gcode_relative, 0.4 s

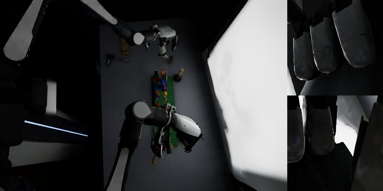R 479 -141 223, -4 -28 -96, -99 10 1, 39, tips 32 105 70, 35 39 76, 22 72 5, 35 72 -11, 50 70 -24. L 548 332 88, 55 -67 -50, 77 63 0, 40, tips 36 -104 73, 37 -38 75, 19 -71 12, 34 -70 -2, 41 -78 -26. Camera 358 -130 866, 3 29 -96, 99 -11 0

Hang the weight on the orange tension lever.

T1 G91 G1 X0.0 Y0.0 Z0.0 A0.0 B0.0 C0.0 S45.2
T2 G91 G1 X7.1 Y-9.0 Z-13.0 A0.0 B0.0 C0.0 S37.1
